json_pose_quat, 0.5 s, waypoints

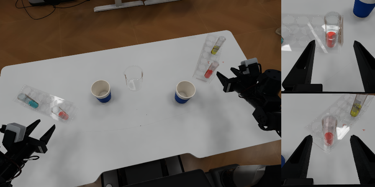R 369 -375 147, 91 8 -40, 10 -100 1, 54. L 303 306 128, 80 -45 -41, -49 -87 -2, 53. Camera 91 16 702, 42 -9 -90, -20 -98 0
{"right": {"position": [0.369, -0.375, 0.147], "rotation": [0.022, -0.837, -0.042, -0.545], "gripper": 0.054}, "left": {"position": [0.303, 0.306, 0.128], "rotation": [0.132, 0.811, -0.219, 0.527], "gripper": 0.053}}

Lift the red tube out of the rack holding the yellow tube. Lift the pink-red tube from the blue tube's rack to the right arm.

{"right": {"position": [0.424, -0.368, 0.104], "rotation": [0.023, -0.840, -0.043, -0.541], "gripper": 0.053}, "left": {"position": [0.355, 0.280, 0.080], "rotation": [0.139, 0.814, -0.219, 0.520]}}
